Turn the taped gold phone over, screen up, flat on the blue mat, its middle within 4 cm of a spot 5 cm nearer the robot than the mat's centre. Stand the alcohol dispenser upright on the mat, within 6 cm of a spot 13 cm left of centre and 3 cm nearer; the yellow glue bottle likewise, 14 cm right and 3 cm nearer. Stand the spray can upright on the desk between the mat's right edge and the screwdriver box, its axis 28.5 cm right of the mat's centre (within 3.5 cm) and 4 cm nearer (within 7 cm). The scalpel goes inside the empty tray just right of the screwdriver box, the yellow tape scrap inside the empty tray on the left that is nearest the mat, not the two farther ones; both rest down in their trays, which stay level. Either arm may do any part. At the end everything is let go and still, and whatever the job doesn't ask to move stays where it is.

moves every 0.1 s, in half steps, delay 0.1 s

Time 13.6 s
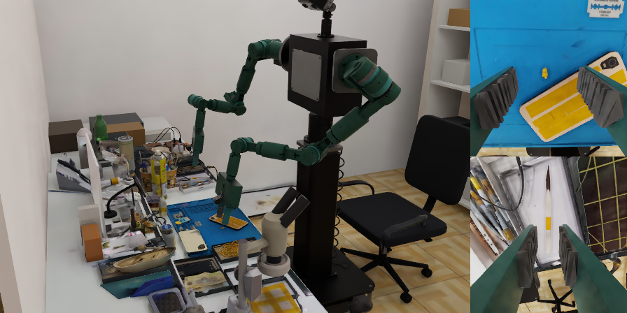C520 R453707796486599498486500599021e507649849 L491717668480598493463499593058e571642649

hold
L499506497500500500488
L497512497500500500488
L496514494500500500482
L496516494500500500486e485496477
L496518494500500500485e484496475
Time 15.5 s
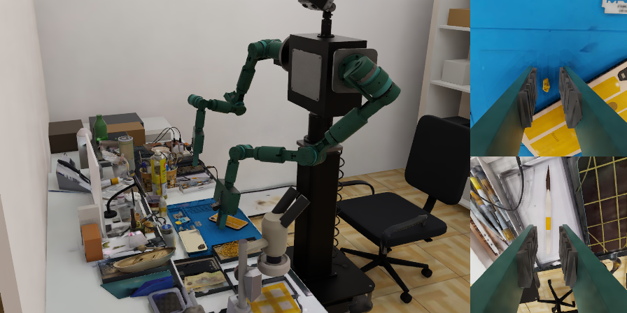C520 R453707796486599498486500599021e507649849 L489723667480598493463499593022e567641644

hold
hold
L500502500500500500478
L500502500500500500478
L501500498500500500488
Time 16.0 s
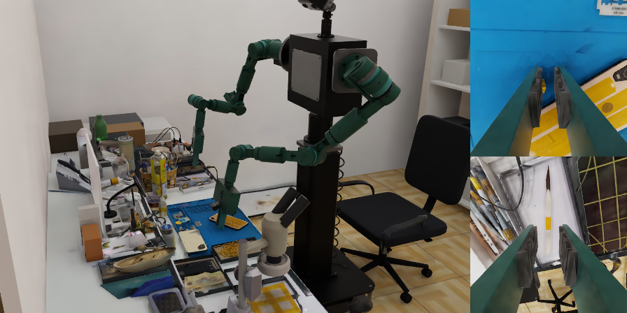C520 R453707796486599498486500599021e507649849 L489723668479598494463498593007e567641644

L501502496
hold
hold
L500500500500500500517
L500500500500500500517
L500500500500500500511
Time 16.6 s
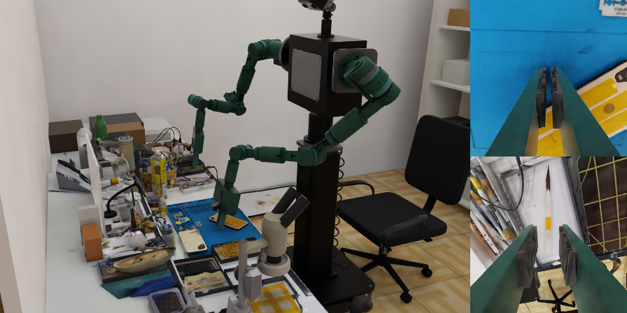C520 R453707796486599498486500599021e507649849 L488723668479598494462498593011e567641644

hold
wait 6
L504500500
L508502496
L505506498
L501508498
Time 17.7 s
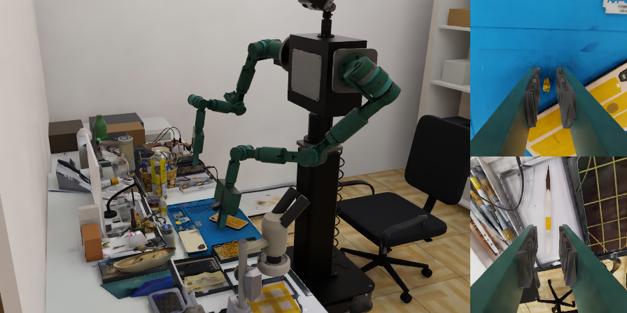C520 R453707796486599498486500599021e507649849 L489724667479598493462498593016e568642643

L498508499e490496492
L498508499e492496493
L497502501
L499494504
L499490502
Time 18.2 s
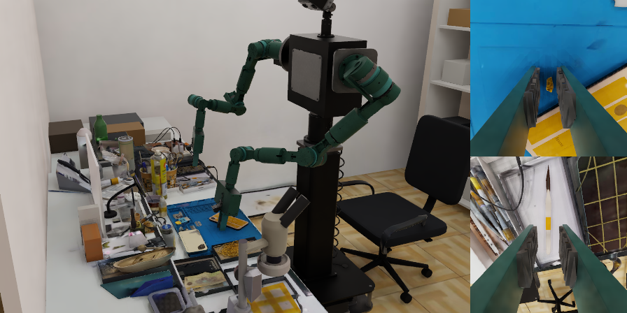C520 R453707796486599498486500599021e507649849 L490725667480598492462500593016e567641643

L502494501500500500483
L500502500500500500483
L500504500500500500492
L500500500500500500494
L500500500500500500495
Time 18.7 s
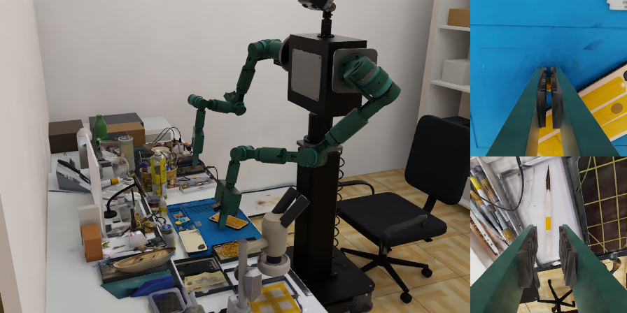C520 R453707796486599498486500599021e507649849 L490724667479598493463499593005e568642642

L500502500500500500495
hold
hold
hold
L499498502
hold
L500498500
L500500500
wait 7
L502486494
L504474491
L508452478
L514432467
L522448442500502500496e514516433
L531468422500504500496e523520417
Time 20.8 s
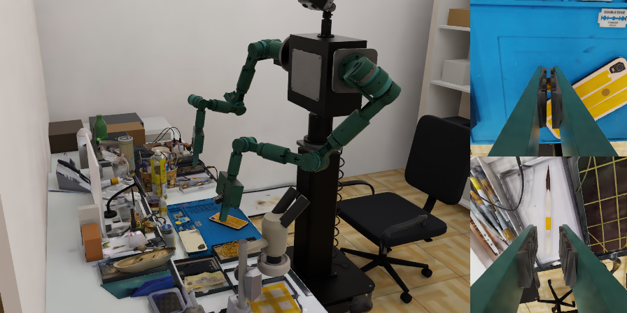C520 R453707796486599498486500599021e507649849 L492713661479598494463498593005e571644635

L539486401498506499496
L542498394498508499496
L546502389500506500496
L545502391500506500496
L546502389499508497496
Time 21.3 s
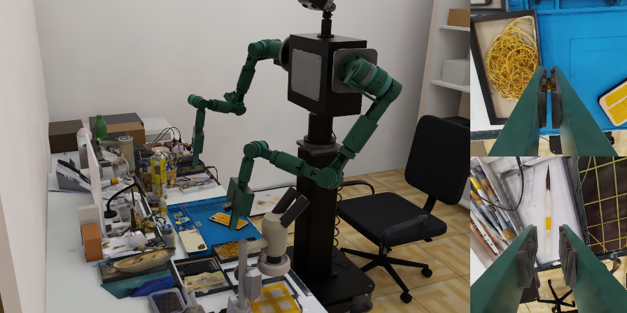C520 R453707796486599498486500599021e507649849 L502710635478597495470499595005e582650613

L546502389499508497496
L543500390500506500496e561500435
L543500390500506500496e561496440
L543506397500506500496
L541510402500506500496
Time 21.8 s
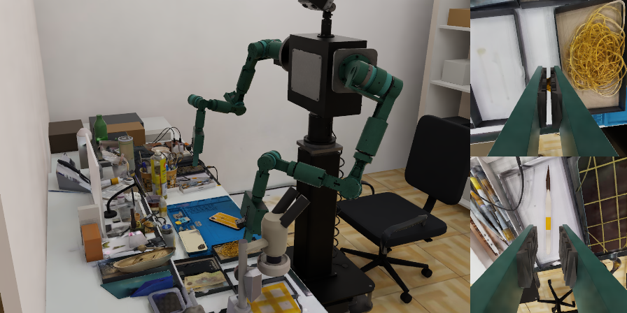C520 R453707796486599498486500599021e507649849 L514710605479598496477499597005e596650595

L532530426
L521550450
L512550473
L507542486
L502528494
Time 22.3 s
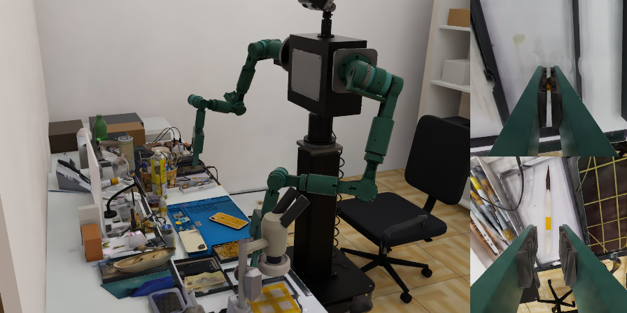C520 R453707796486599498486500599021e507649849 L520720590479598497479499598005e605648586

L501518498
L500508500
hold
hold
hold
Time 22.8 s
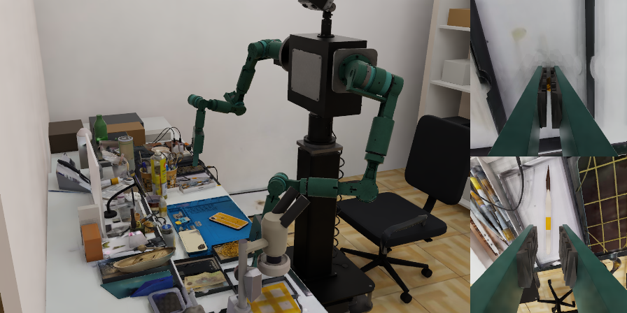C520 R453707796486599498486500599021e507649849 L521724589479598496478499598005e606648587

L500500500500502500516
L500500500500502500516
L500500500500500500510
hold
hold
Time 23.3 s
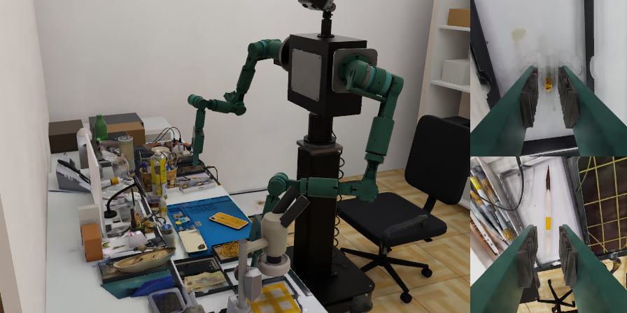C520 R453707796486599498486500599021e507649849 L521724589479598496479499598020e606648587

hold
L500484500
L500468500
L500442500
L500418500
L498434499
L499458497
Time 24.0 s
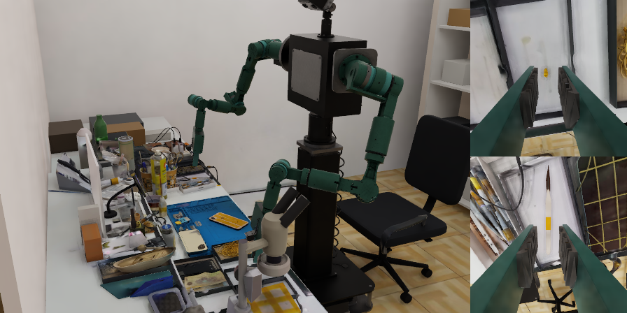C520 R453707796486599498486500599021e507649849 L521711590479598497480499598020e606647584

L498480499
L498496499
hold
hold
L498500512498504499500
L493500523498506499500
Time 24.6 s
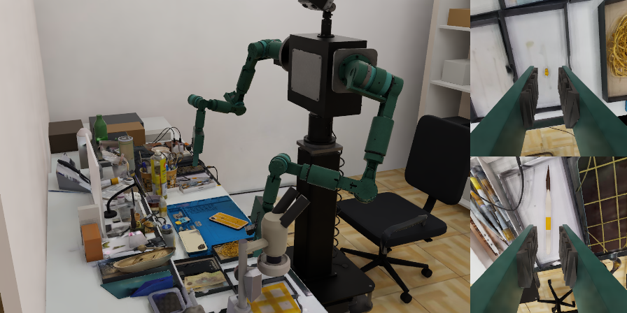C520 R453707796486599498486500599021e507649849 L521707590479598496480499598020e604646584

L486502548499512502510
L480504570497520503510
L475504591497526503514
L471504607497530501510
L469506610495532502514
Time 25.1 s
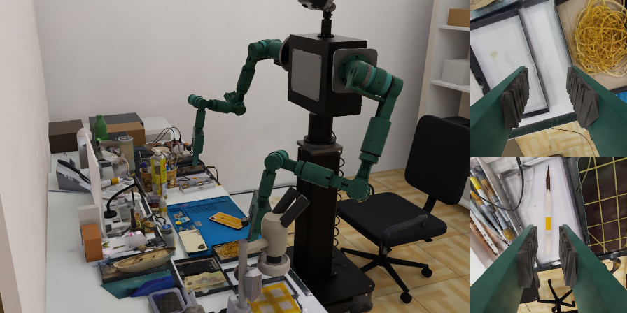C520 R453707796486599498486500599021e507649849 L517708608478597498497501600038e599648590

L468506610495530502511
L469504610497530503515
L469502610497532503511
L469504610497530503522e458504567
L467504611497530503518e459502570
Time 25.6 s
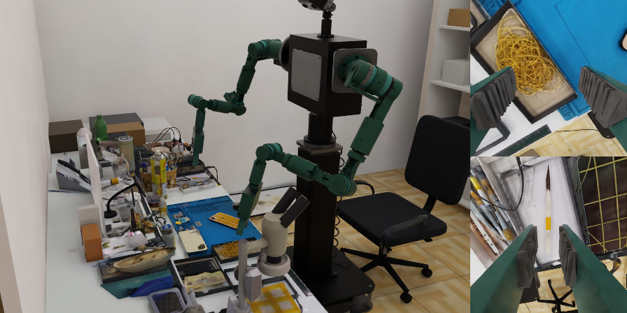C520 R453707796486599498486500599021e507649849 L509709638476597501526506596065e587650604

L469508612497530503510
L469510610497528503500
L470516608497524501500
L469518610497522501500
L474518597497518503500
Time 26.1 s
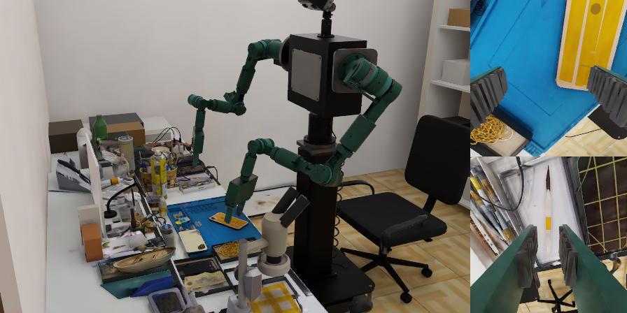C520 R453707796486599498486500599021e507649849 L501713667474597504550510586079e576648622

L478516581497516503500
L484510554499512502500
L490504533500506500500
L496502516
hold
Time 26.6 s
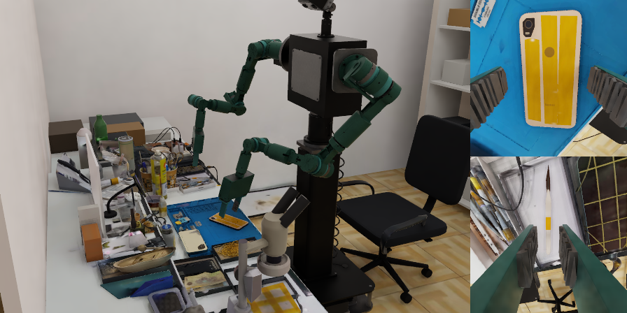C520 R453707796486599498486500599021e507649849 L496716683474596505558511580079e570644634

hold
hold
L500510500
L502520501
L502526501
L499528502
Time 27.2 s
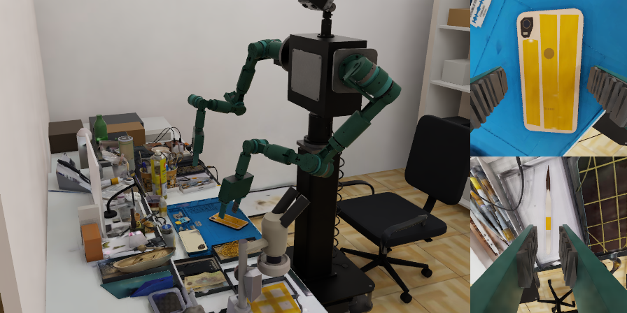C520 R453707796486599498486500599021e507649849 L496719683473596505559512580079e570644634

L497518497
L496508494e487494482
L495504492503500499500e482492478
L495504492506500496500
L496504494509498493500
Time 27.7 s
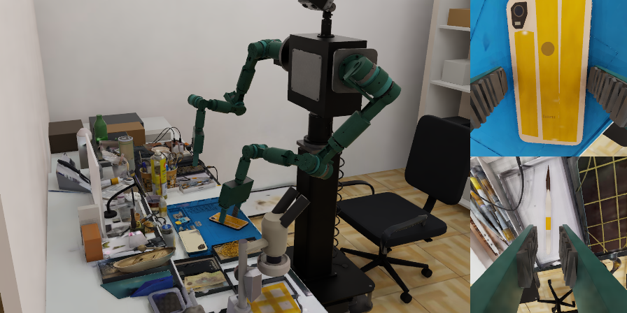C520 R453707796486599498486500599021e507649849 L496723683475597507559510580079e568643633

L497504497511498493500
L497504497508500495500
L499504497508500495500
L498502499506500496485e490494488
L498502499501500498485e490494492
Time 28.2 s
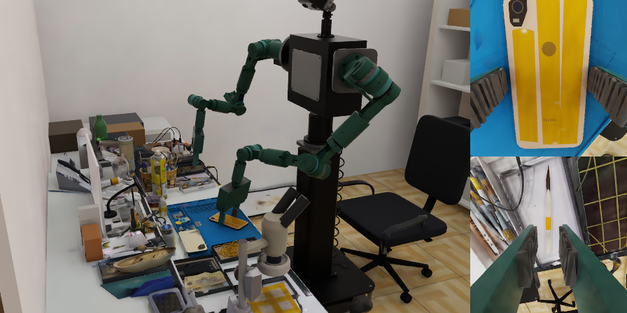C520 R453707796486599498486500599021e507649849 L496724682481597515559499581078e567642630

L498500499500500500488
L500500500500500500488
L500500500499500502488
hold
hold
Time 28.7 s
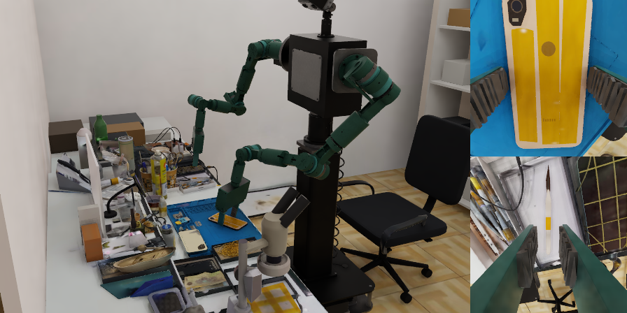C520 R453707796486599498486500599021e508649848 L495724682480597515559499581078e566642629

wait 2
R504494489496506500500 L500488500
R508490478490514503500 L500474500
R520478452482530508509 L501466498498502506490
R532468433474542512509 L498456499498504512490
R539464412464550510511 L502462501494510528490
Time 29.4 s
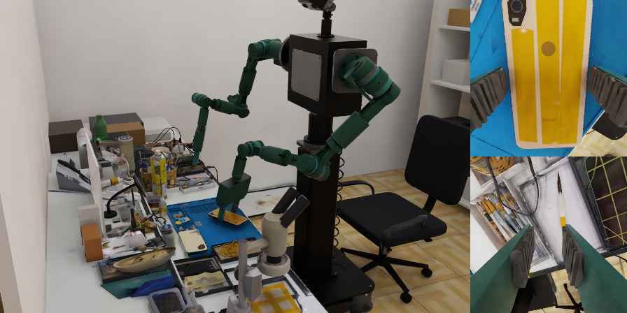C520 R455703788480597490503510599028e514652845 L495717682477596515560502580078e567643627

R543460401459558508508 L503470503491516541490
R547460396451558499506 L507474503490520543490
R550462395445554492500 L508474501489520545490
R550468395441552480500 L506472502489518547490
R549472399440548473500 L505472504489518547490
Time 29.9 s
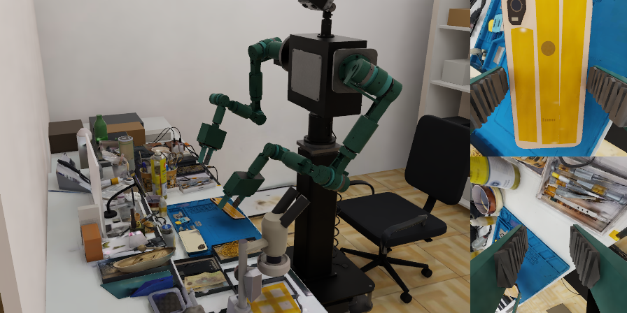C520 R467692761469587462553549569040e534658834 L495708683444582513565534569078e581649617

R549476397438546460500e550504480 L507470505489520547490
R550480395438540449500e555502461 L509470505489520547490
R547484396445536437500 L507472505489520545490
R550488395446532427500 L507472505488520544490
R547490398455526419500 L507474503489516541490
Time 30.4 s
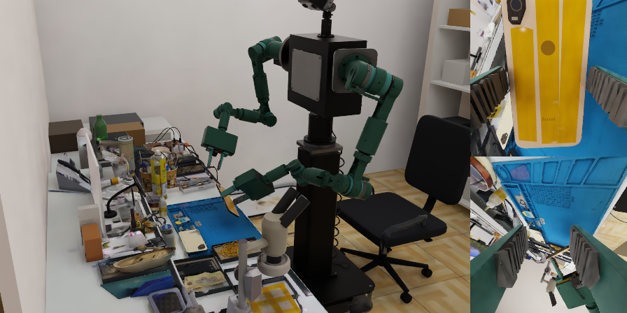C520 R481687733485568428593534512040e545658826 L497700684416551519553566553078e594653610

R545494402465518412500 L507478505491514535490
R537494413469512422500 L505484504493510523490
R532494426476508433500 L503490503497506514490
R523496451485506456500 L501494503500504506490
R513496471490504475500
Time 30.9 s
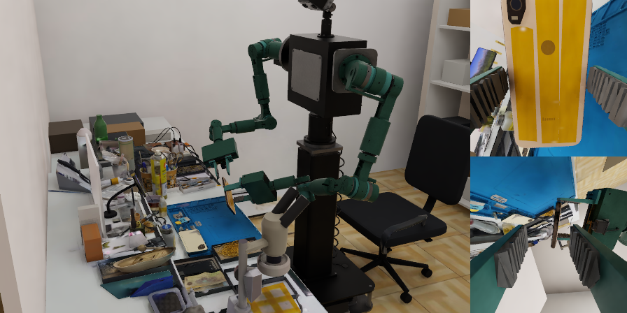C520 R491686710514545412594465497040e544656807 L498696685409532526541580545078e597653606

R505498487496502488500e488502508
Re489504517
hold
hold
hold
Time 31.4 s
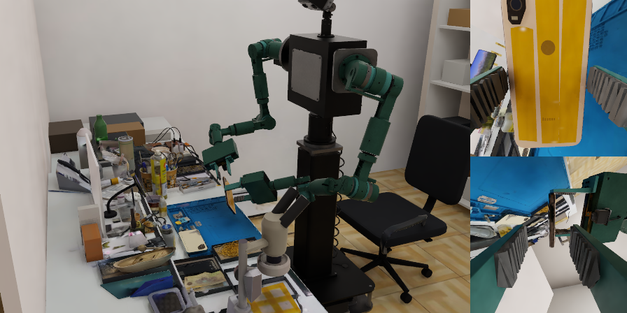C520 R493686708516541410590457497040e543656806 L498696686409532526541580544078e597653605

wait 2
R506506485
R512512468
R514516456498500499493
R513520449498500499493e489496489
R509516459500500500493e483500500
R506512472
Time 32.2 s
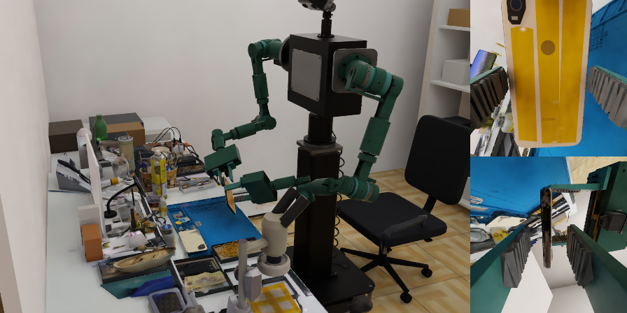C520 R496690698516540410590457497034e543655802 L498696686409532526541580544078e597653605

R503506486500500500468
R501500498500500500469
R500500500500500500479
R500500500500500500490
R500500500501500498492
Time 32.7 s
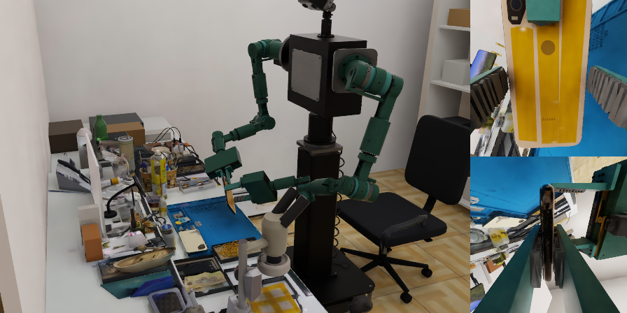C520 R496691695516540410591458497009e542655802 L498696686409532526541580544078e597653605

R500500500501500498492
R498500499500500500492
hold
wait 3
L500500500498500499514
hold
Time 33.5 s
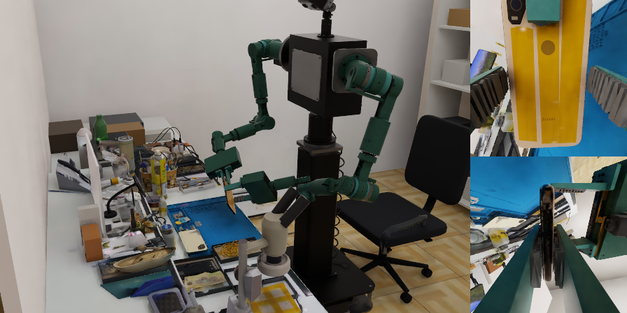C520 R496691695516541410590458497009e541655802 L498696685409532526541580544078e597653605

hold
hold
hold
hold
L511496498
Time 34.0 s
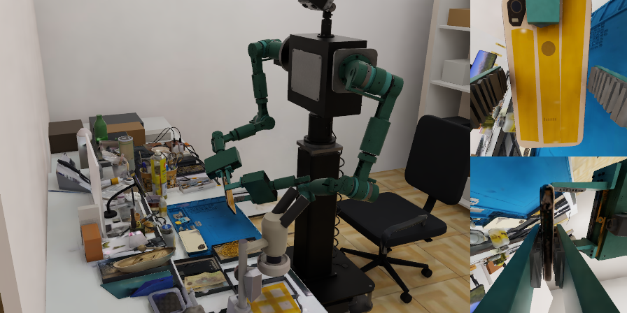C520 R496691695516541410590457497009e541655802 L498696685409532526541580543080e598653605

L524490498
L541478481
Re488506521 L555470463
R500500500499496508492e482506525 L545474431510490495500
R497506501497492518492 L534474410520480492500
